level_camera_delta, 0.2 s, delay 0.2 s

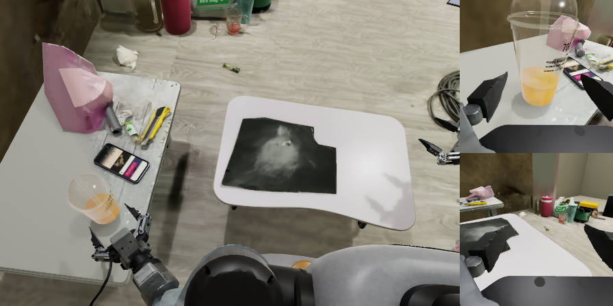R 581 745 483, -74 6 68, 68 0 74, 92. L -253 791 237, -64 23 73, 75 -2 66, 91. Camera 923, 5 88 47, 100 -5 0

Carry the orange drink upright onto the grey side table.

R500500500500500500500 L510495487500500500501
